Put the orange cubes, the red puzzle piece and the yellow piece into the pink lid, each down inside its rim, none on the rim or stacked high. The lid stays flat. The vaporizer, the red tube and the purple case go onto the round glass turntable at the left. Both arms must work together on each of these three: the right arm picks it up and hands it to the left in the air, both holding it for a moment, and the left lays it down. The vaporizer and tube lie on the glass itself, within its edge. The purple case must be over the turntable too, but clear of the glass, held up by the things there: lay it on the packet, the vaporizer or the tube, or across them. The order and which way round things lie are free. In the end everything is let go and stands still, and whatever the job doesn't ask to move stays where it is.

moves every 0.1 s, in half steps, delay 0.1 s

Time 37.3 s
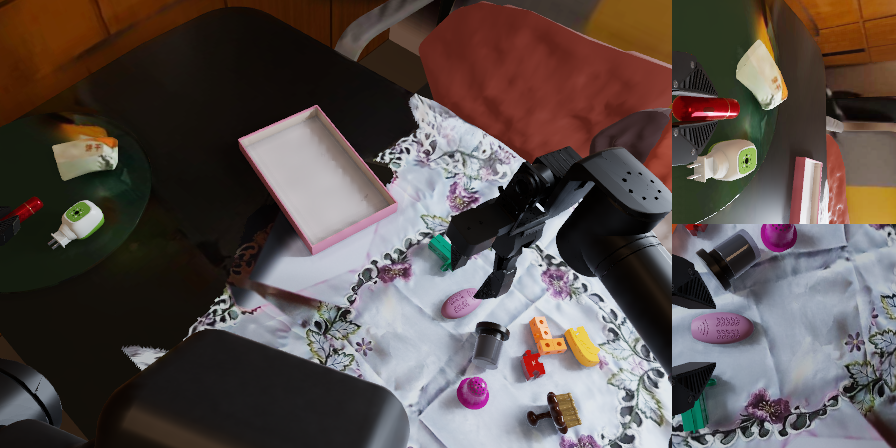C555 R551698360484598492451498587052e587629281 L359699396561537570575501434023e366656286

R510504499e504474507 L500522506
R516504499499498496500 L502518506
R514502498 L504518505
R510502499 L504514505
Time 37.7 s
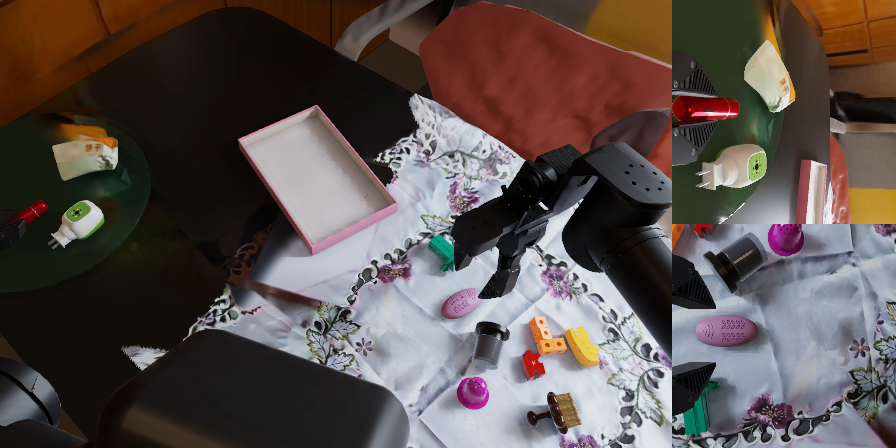C555 R552699360484598491449499586052e587625283 L359703397561537570575501434023e367657290

R508502500 L505514503
R510504499e502484506 L503512503
R508504498498498499500e502480506 L502512501
R512502498 L502512501
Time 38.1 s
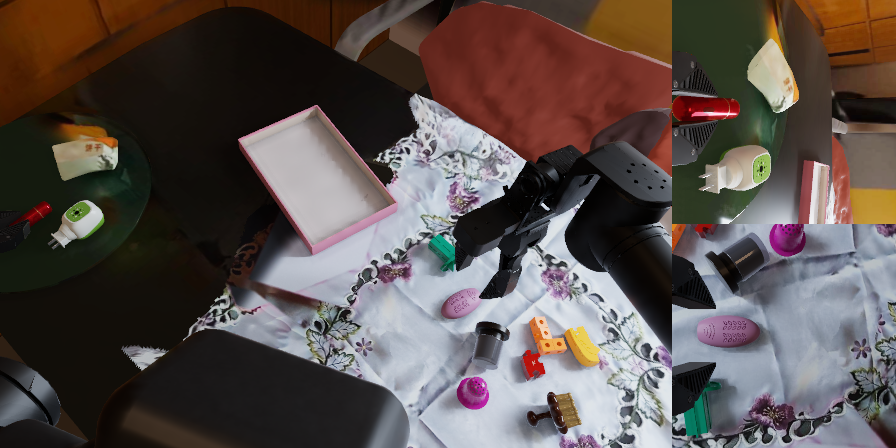C555 R553699360484598491448500586052e587624283 L360706398561537570575501434023e368658292

R506500500 L502508501
L502504501
hold
hold
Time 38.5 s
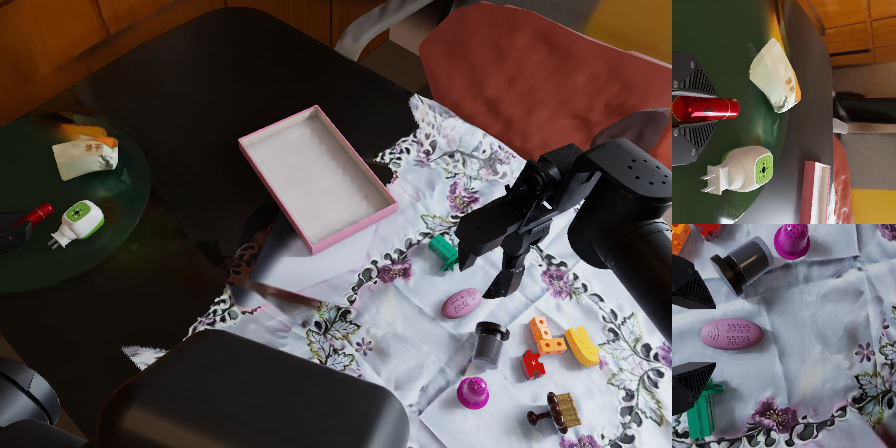C555 R554699360485598490448501585052e587623284 L360707398561537570575501434023e368658293

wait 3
R499512498 L499502498500498500524
R499522498 L499500498500498500524
R497534497 L499500498499500498521
R497538497 L498498501499500498510
R496542495 L492470494
